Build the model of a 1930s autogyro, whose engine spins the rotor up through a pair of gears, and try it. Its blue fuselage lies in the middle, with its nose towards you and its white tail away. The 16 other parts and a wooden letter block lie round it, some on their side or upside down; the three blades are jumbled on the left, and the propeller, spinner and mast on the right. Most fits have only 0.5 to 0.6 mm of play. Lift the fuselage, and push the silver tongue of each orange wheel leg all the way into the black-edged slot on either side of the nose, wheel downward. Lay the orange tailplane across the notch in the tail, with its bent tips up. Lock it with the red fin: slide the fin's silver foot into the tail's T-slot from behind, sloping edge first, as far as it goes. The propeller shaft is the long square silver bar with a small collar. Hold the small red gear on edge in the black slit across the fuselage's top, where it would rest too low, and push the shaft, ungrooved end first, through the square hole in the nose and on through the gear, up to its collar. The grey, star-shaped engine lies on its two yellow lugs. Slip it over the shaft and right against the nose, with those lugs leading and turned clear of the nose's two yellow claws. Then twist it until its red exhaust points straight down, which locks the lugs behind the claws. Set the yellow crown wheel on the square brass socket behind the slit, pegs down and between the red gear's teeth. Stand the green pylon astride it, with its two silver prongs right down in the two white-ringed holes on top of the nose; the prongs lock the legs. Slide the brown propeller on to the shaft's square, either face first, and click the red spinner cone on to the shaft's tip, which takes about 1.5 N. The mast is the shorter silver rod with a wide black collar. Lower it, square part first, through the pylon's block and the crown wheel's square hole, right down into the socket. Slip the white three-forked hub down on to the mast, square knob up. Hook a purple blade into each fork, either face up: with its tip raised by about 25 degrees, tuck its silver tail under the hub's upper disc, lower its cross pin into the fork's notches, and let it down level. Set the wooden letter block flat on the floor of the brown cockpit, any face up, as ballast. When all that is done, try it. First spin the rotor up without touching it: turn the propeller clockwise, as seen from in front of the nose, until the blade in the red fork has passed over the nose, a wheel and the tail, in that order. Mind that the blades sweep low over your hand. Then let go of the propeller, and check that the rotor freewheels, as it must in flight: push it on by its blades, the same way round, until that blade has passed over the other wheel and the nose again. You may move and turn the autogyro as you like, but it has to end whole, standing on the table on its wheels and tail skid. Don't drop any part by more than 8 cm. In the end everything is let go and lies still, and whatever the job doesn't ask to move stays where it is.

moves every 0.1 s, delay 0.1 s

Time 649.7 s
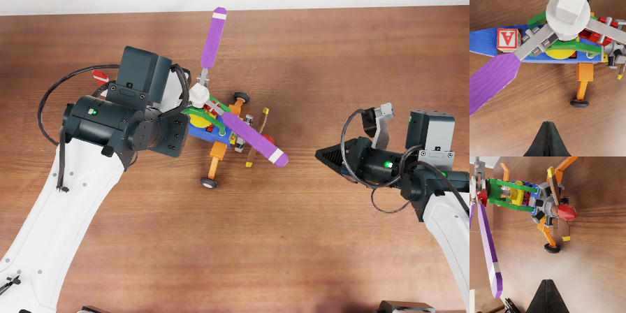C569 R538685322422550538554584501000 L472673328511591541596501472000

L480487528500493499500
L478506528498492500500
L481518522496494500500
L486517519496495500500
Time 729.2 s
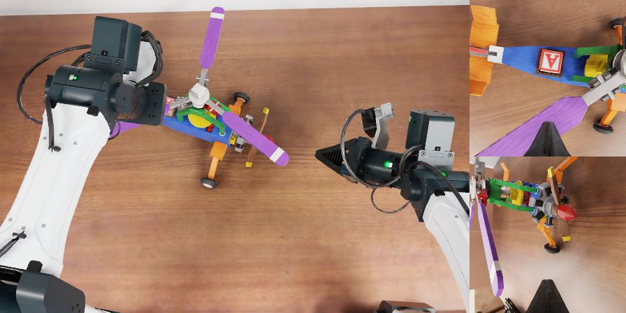C569 R538685322422550538554584501000 L461675341505590542599501486000

hold
L498490511500499500500
L496479522500498500500
L496491527
L497507525505498499500
L499520514503499500500
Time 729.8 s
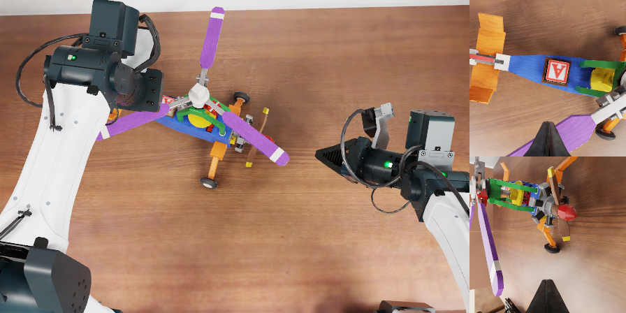C569 R538685322422550538554584501000 L460675349504590543599501488000

L499528503
L500528495
L501524491
L503513481500502500500
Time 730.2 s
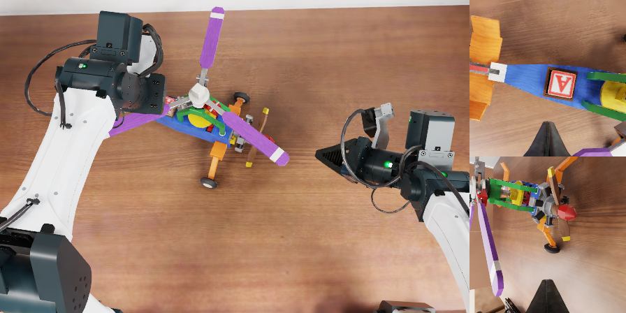C569 R538685322422550538554584501000 L460684349504591542599501488000

L506500473501503500500
L512488468503505499500
L517482469506507499500
L521485473505508499500
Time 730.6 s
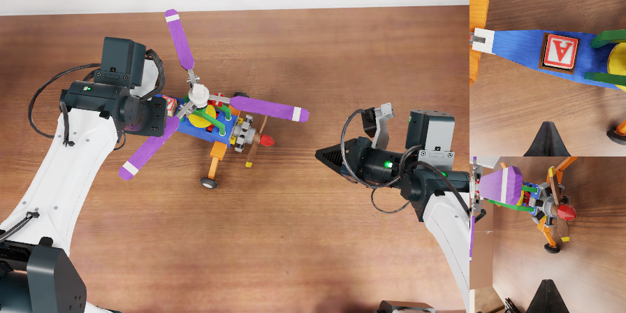C569 R538685322422550538554584501000 L460689340504592539599501487000

L521489477504508499500
L520491482503507499500
L518491485503507499500
L518489488503507499500
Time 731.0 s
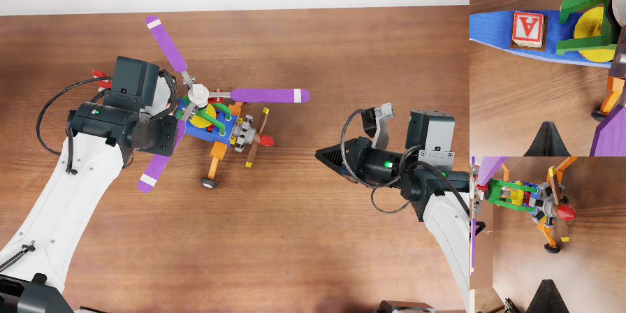C569 R538685322422550538554584501000 L466688332508592539598501479000

L518489489503507499500
L516480490503506499500
L512471491503505499500
L508459494503503499500
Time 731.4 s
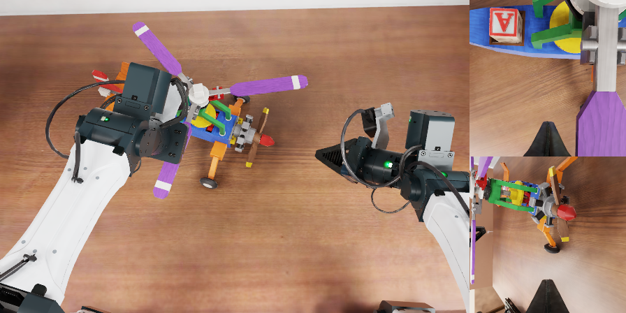C569 R538685322422550538554584501000 L470688328509593536597501474000

L508446502507502498500
L508454506508502498500
L507468504507502498500
L505480501505502498500
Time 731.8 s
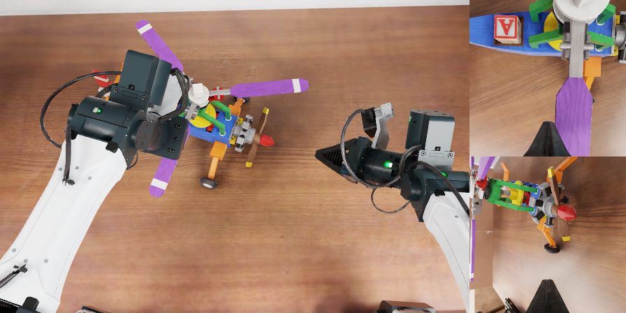C569 R538685322422550538554584501000 L471679329509592538596501473000

L505482500505502499500
L505482501505501499500
L505482501505501499500
L503484501504501499500
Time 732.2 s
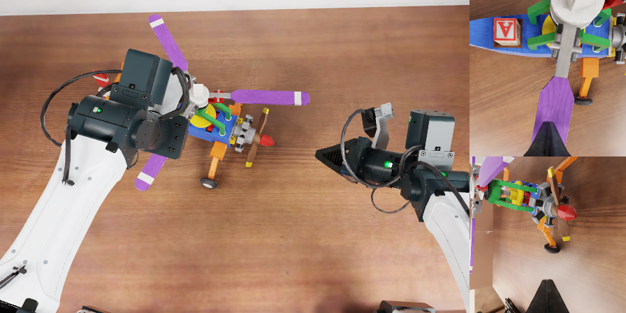C569 R538685322422550538554584501000 L472677329510592539596501472000

L501488500503501499500
L501495500
hold
hold
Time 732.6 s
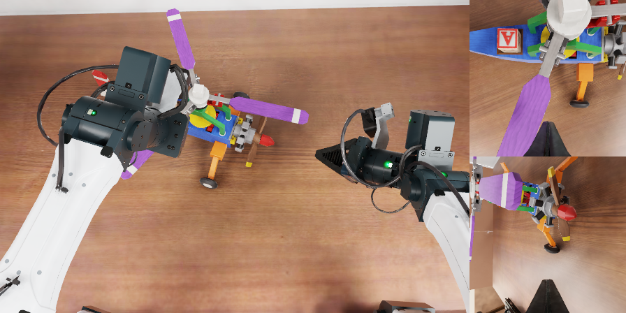C569 R538685322422550538554584501000 L472674329511590541596501472000

hold
hold
hold
hold
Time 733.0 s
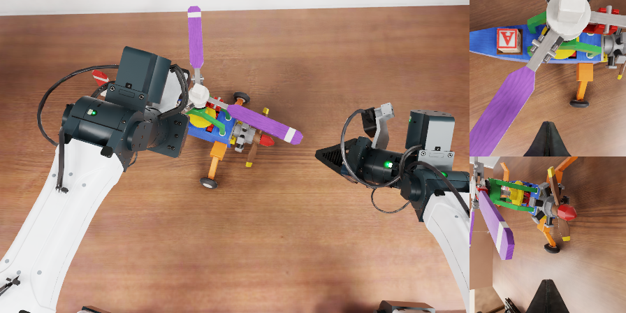C569 R538685322422550538554584501000 L472674329511590541596501472000

hold
hold
hold
hold
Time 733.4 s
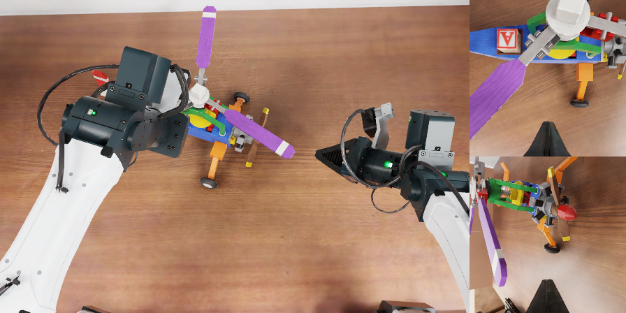C569 R538685322422550538554584501000 L472674329511590541596501472000

hold
hold
hold
hold
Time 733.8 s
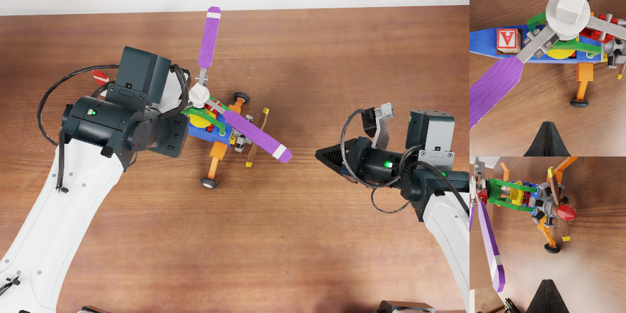C569 R538685322422550538554584501000 L472674329511590541596501472000

L492490509500497500500
L484480517500494500500
L480486525501492500500
L478500525500491500500
L481511520498493500500
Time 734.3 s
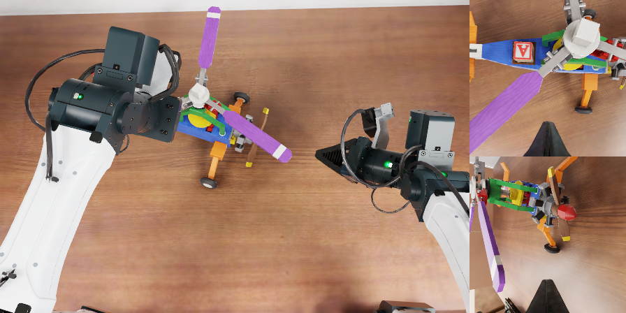C569 R538685322422550538554584501000 L468668334509590543597501477000

L484511517498494500500
L488509515500495500500
L491508513501496500500
L492510510500497500500
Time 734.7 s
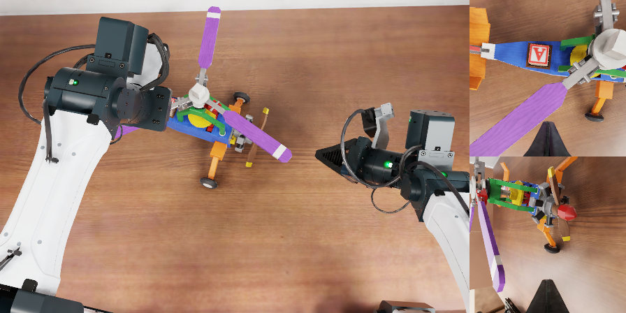C569 R538685322422550538554584501000 L465671338507590542598501481000

L491513508499496500500
L491515508498496500500
L491517507498497500500
L491518505497497500500
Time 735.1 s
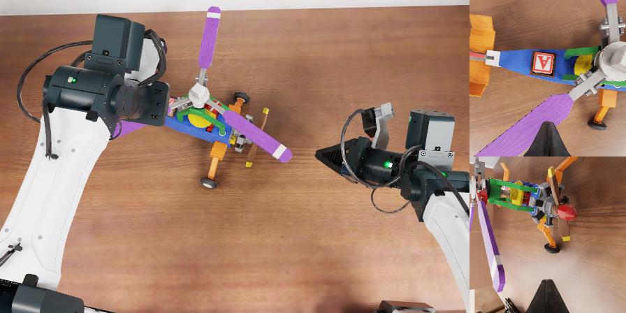C569 R538685322422550538554584501000 L463671341507589545599501483000

L492517502497497500500
L493517500496498500500
L494517499496498500500
L494516499496498500500
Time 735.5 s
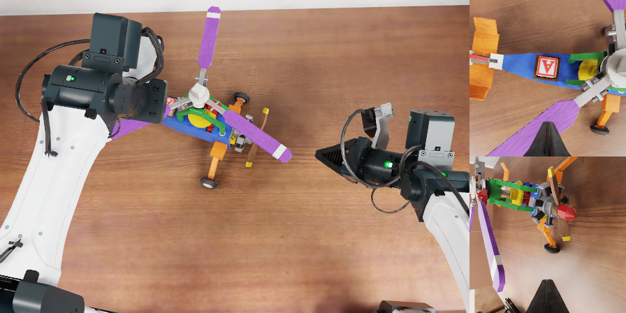C569 R538685322422550538554584501000 L462671342506589545599501484000

L495516499496498500500
L495516499496498500500
L497513499497499500500
L498508499
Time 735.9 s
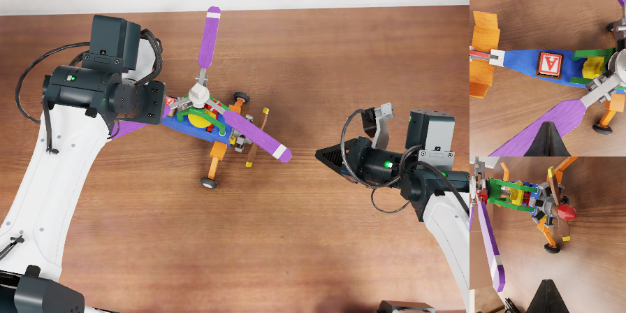C569 R538685322422550538554584501000 L461674341505590543599501485000

L500503500
hold
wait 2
L498490510500499500500
L496480519500498500500
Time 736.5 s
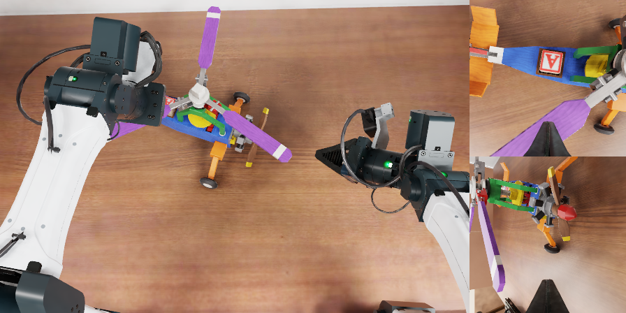C569 R538685322422550538554584501000 L461676341505591542599501485000

L496491523
L497506521503498500500
L499519512
L499527504
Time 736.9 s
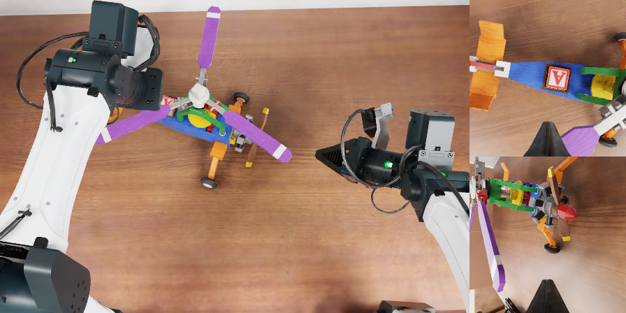C569 R538685322422550538554584501000 L460677349505590544599501487000

L499528495
L499524491
L502514481500501500500
L505501474501502500500
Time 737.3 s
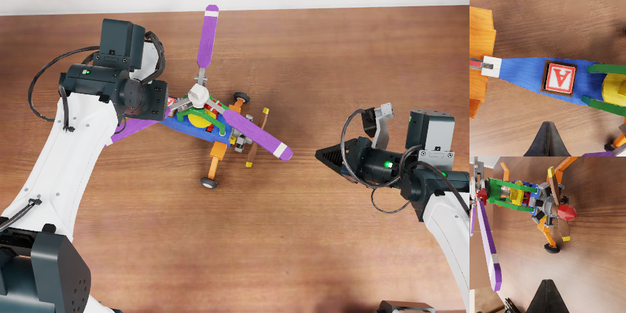C569 R538685322422550538554584501000 L460688346504592540599501487000

L511489469503504500500
L516483470505506499500
L520485473504507499500
L520489477503507500500
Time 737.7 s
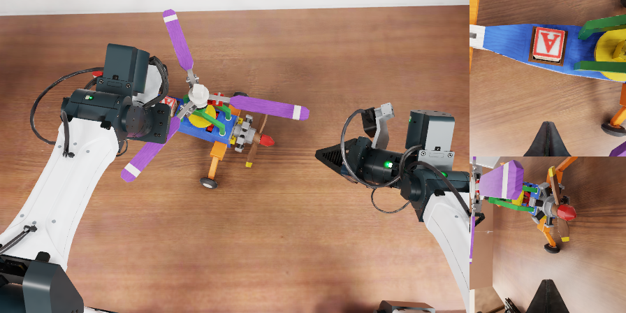C569 R538685322422550538554584501000 L462688337506592540599501484000

L519491481503507500500
L517492484503506500500
L515490487503505500500
L515489489503505499500
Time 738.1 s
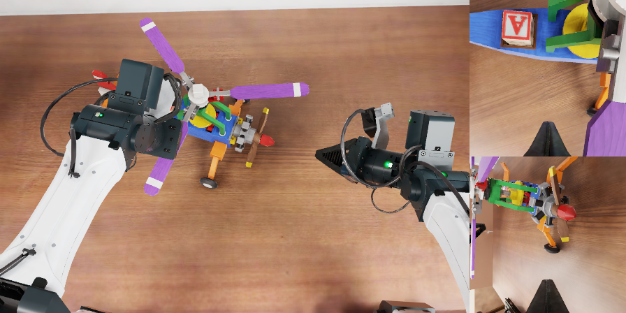C569 R538685322422550538554584501000 L468688332509592539597501477000

L513479491503504499500
L510470492503503500500
L507459495503502499500
L506447503507501498500
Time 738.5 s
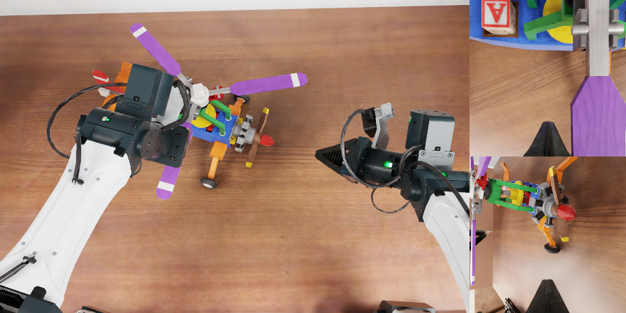C569 R538685322422550538554584501000 L471686327509593535596501472000

L505456505507501498500
L505469503506501498500
L504480501505501499500
L504482500505501499500
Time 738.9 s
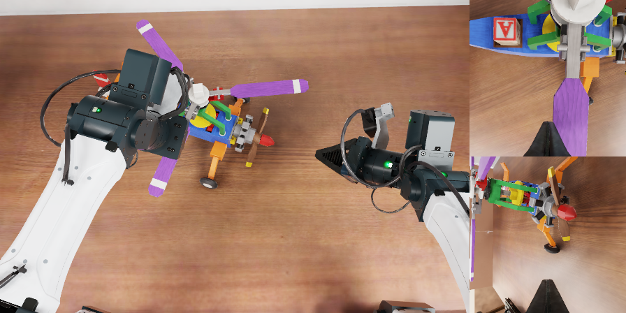C569 R538685322422550538554584501000 L471679329510592538596501472000

L504482501505500499500
L504482501505500499500
L502484500504500499500
L500488500503500499500
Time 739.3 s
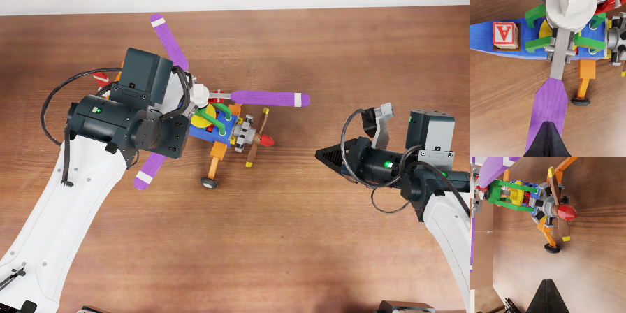C569 R538685322422550538554584501000 L472676329511591540596501471000

L500494500
hold
hold
hold
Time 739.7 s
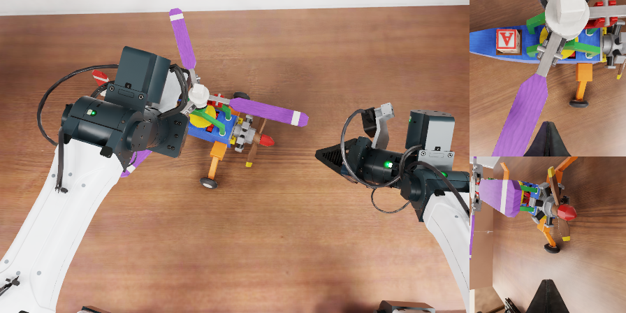C569 R538685322422550538554584501000 L472674329512590541596501471000

hold
hold
hold
hold
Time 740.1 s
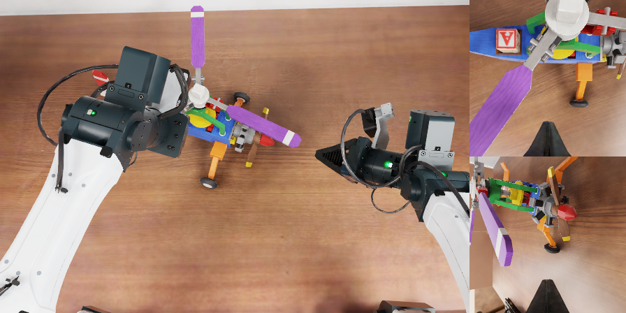C569 R538685322422550538554584501000 L472674329512590541596501472000

hold
hold
hold
hold
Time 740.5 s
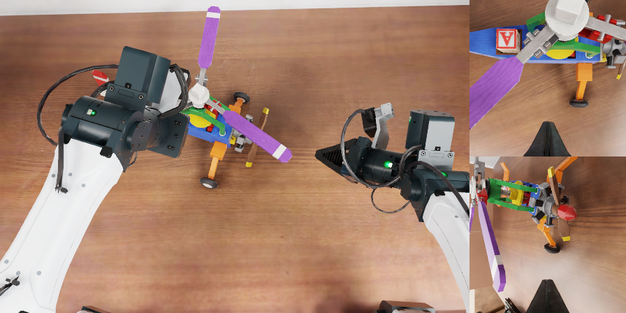C569 R538685322422550538554584501000 L472674329512590541596501472000

hold
hold
hold
L492490508500497500500
L484480516500494500500
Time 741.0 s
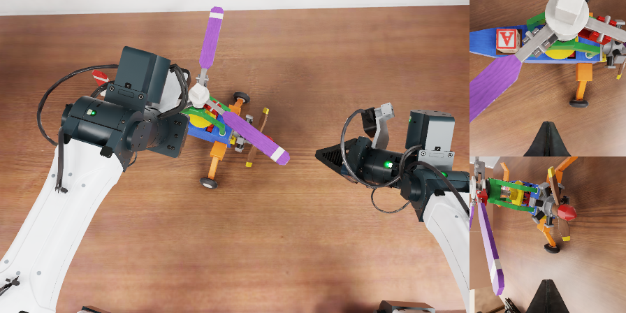C569 R538685322422550538554584501000 L472674329512590541596501472000

L481487524501493500500
L479502525500492500500
L481513519498493501500
L485512517498495501500
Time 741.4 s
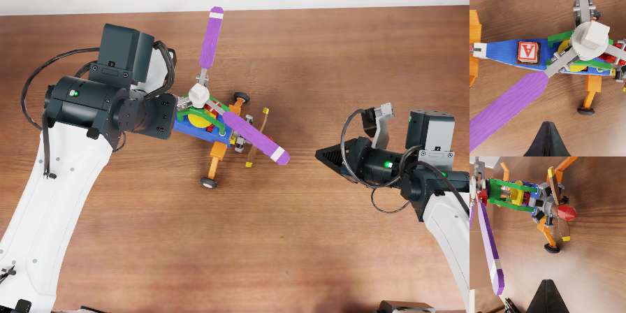C569 R538685322422550538554584501000 L467669334509590543598501478000

L488510514499496500500
L491510513500497500500
L492511510
L493513509499497501500
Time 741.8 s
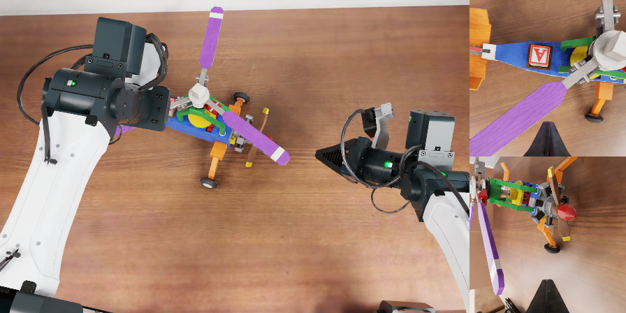C569 R538685322422550538554584501000 L464671338507590543598501482000

L492515507499497501500
L491517507498497501500
L491519505497497501500
L492520502496498501500
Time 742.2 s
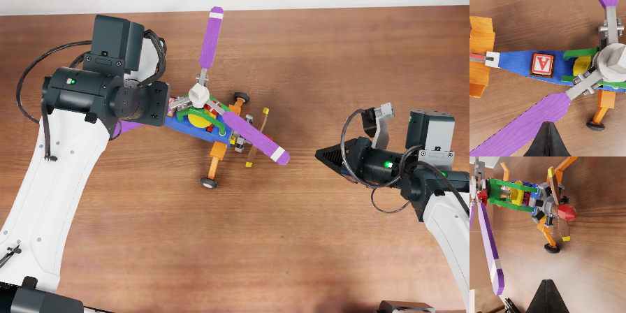C569 R538685322422550538554584501000 L464671340507589545599501483000

L493519500496498501500
L494518499496498501500
L494517499496498501500
L494517499496499501500
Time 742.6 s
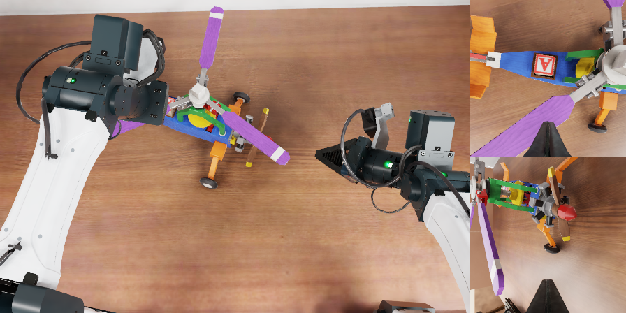C569 R538685322422550538554584501000 L463671341507589545599500484000

L494517499496499501500
L495514499497499501500
L498508500
L499503500
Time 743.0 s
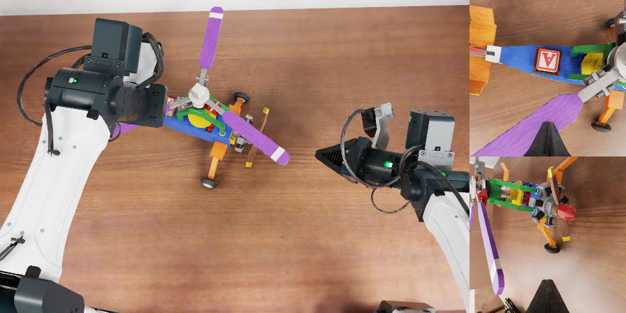C569 R538685322422550538554584501000 L462675340506590542599501485000

hold
hold
L497490511500499500500
L494479523500498500500
L494491527501497500500
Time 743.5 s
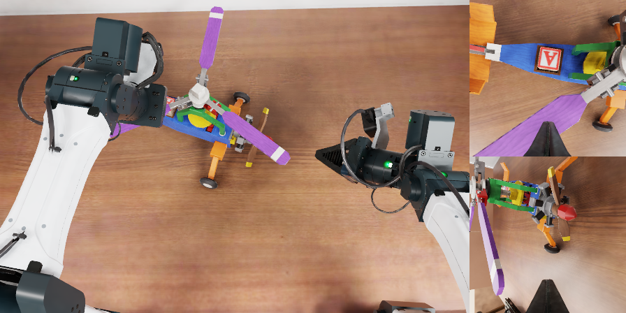C569 R538685322422550538554584501000 L461675341505591540599501486000

L496506525504498500500
L499519514
L499526505
L500528495
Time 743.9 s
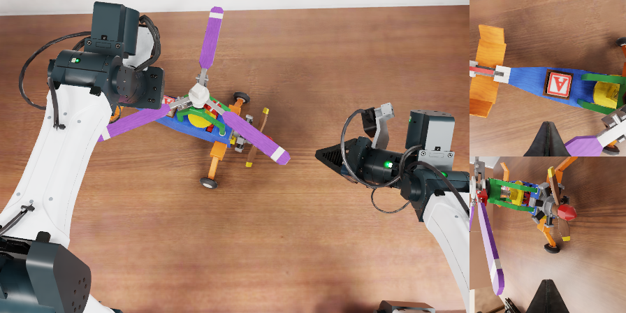C569 R538685322422550538554584501000 L460679349505590544599501488000

L500525491
L503514481499502500500
L506500473501503500500
L512488468503505499500
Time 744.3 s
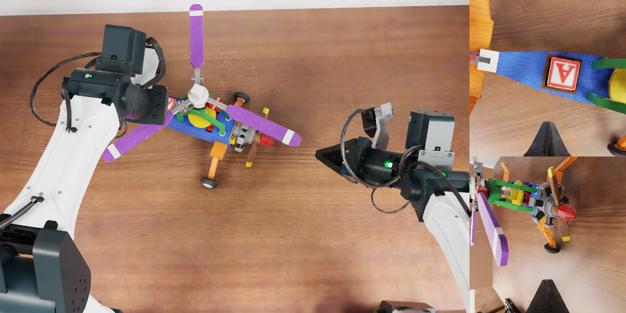C569 R538685322422550538554584501000 L459689345504592539599501488000

L517482469505507499500
L522484473505508499500
L522489476504508499500
L520491481503507499500
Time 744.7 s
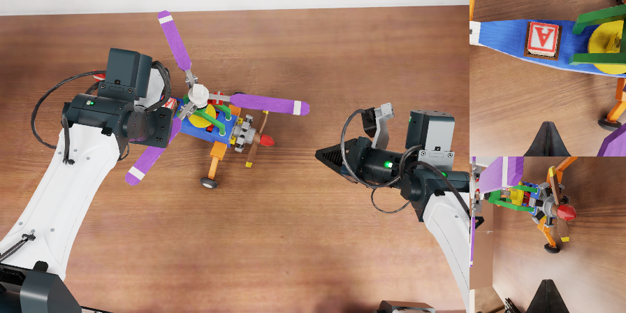C569 R538685322422550538554584501000 L463688336506592540598501483000

L518491484503507499500
L517490487503506499500
L518489488503506499500
L516479491503506499500
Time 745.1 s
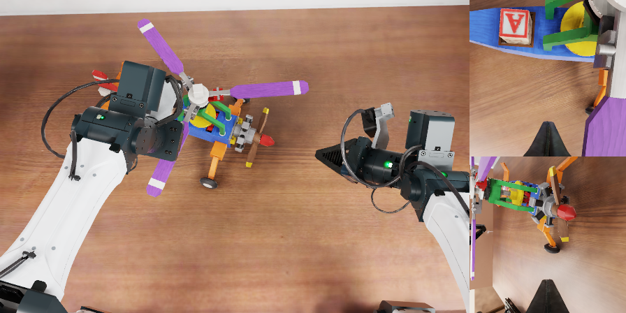C569 R538685322422550538554584501000 L468688331509592539597501476000

L512470492503505499500
L508458495503503499500
L508446503507502498500
L507454505508502497500
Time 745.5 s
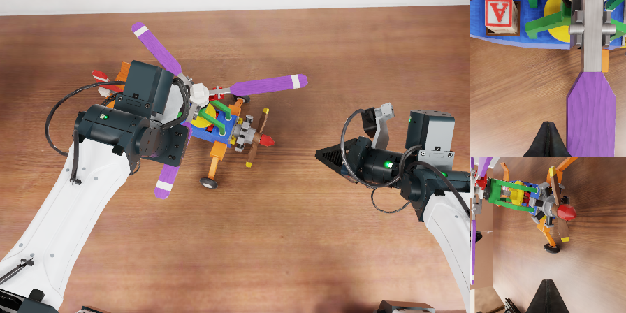C569 R538685322422550538554584501000 L470682328509593536596501473000

L506469503506502498500
L505480500504502498500
L505482500504502498500
L505482501505501498500
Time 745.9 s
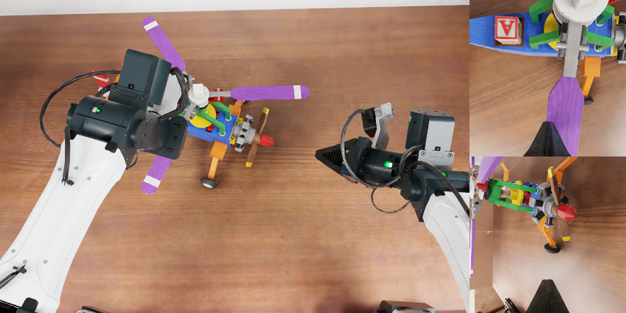C569 R538685322422550538554584501000 L471679328510592538596501473000

L505482501505501499500
L505484500504501499500
L503488499503501499500
L501494500
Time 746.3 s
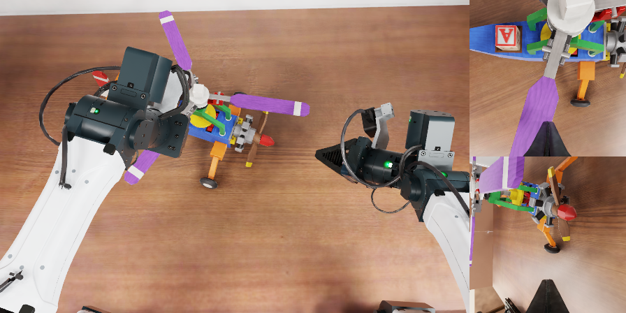C569 R538685322422550538554584501000 L472675329511591541596501472000

hold
hold
hold
hold
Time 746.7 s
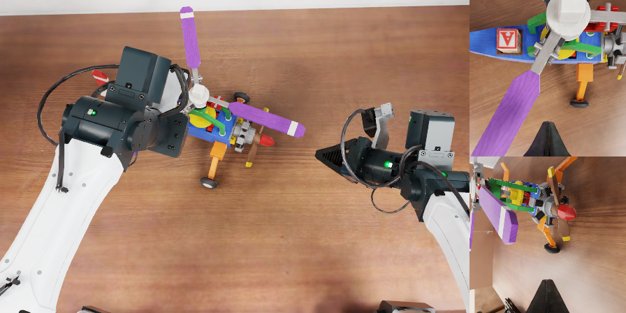C569 R538685322422550538554584501000 L472674329511590541596501472000

hold
hold
hold
hold
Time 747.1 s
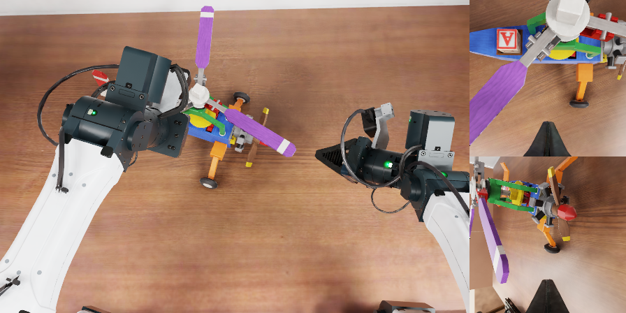C569 R538685322422550538554584501000 L472674329511590541596501472000

hold
hold
hold
hold
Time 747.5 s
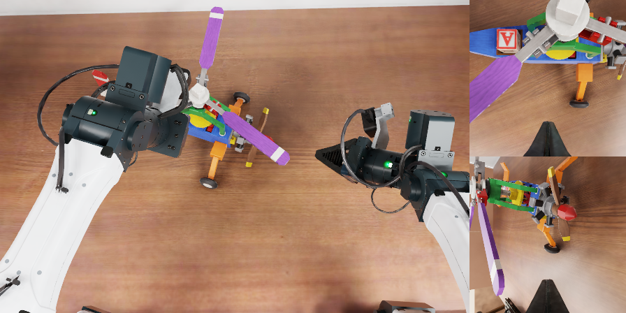C569 R538685322422550538554584501000 L472674329511590541596501472000

hold
L492490509500497500500
L484480518500494500500
L480487526501492500500
L478502526499492500500
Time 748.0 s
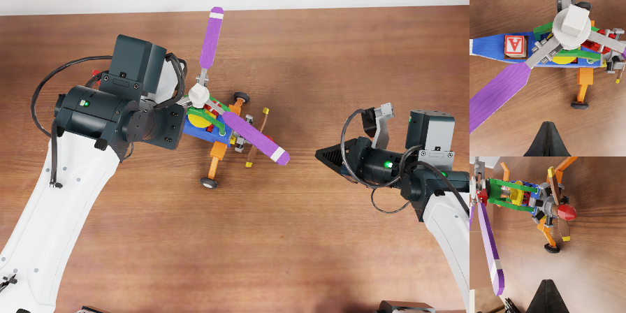C569 R538685322422550538554584501000 L469668333510589544597501476000

L480513520497493500500
L484512517498495500500
L488511514499496500500
L491510513500497500500
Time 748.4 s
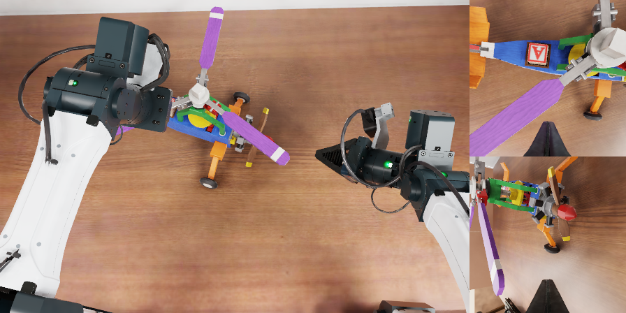C569 R538685322422550538554584501000 L465670337507590542598501482000

L492511511
L492512510500497500500
L492513509
L492516507498498500500
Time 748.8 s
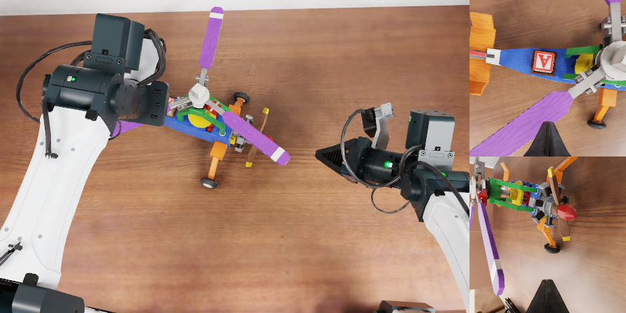C569 R538685322422550538554584501000 L463671340507589544599501483000

L492519505497497500500
L493519503496498500500
L494518501496499500500
L495518499496499500500
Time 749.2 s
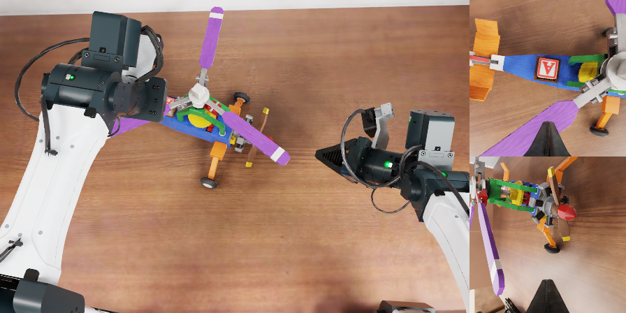C569 R538685322422550538554584501000 L462671342506589546599501485000

L495517499496499501500
L495517499496499501500
L496517499496499501500
L496514499496499500500
